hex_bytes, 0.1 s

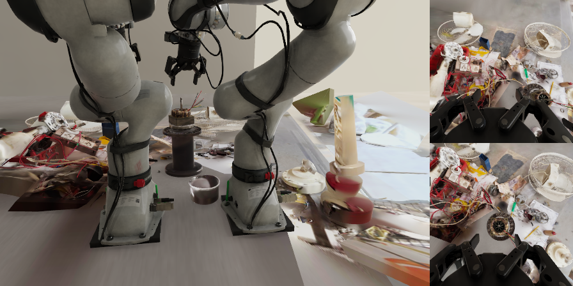R -116 91 1047, -20 93 31, 85 0 52, 89. L -349 44 1065, -5 87 49, 99 -3 16, 89. Camera 447, 0 29 96, 100 0 0

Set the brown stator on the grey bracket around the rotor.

800800800800800800002800800800800800800017
